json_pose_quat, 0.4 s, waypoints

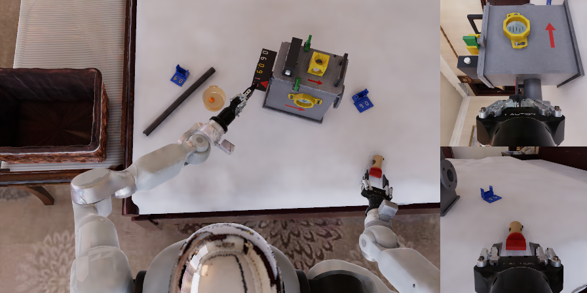R 362 -537 6, 81 -27 -52, -32 -95 0, 55. L 631 -120 130, 75 -66 0, 0 -1 -100, 4. Camera 51 11 1278, 31 -1 -95, 0 -100 1
{"right": {"position": [0.362, -0.537, 0.006], "rotation": [0.078, 0.860, -0.140, 0.484], "gripper": 0.055}, "left": {"position": [0.631, -0.120, 0.130], "rotation": [0.291, -0.294, 0.642, -0.646], "gripper": 0.004}}

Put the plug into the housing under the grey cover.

{"right": {"position": [0.364, -0.538, 0.006], "rotation": [0.076, 0.860, -0.141, 0.485], "gripper": 0.000}, "left": {"position": [0.632, -0.120, 0.130], "gripper": 0.000}}
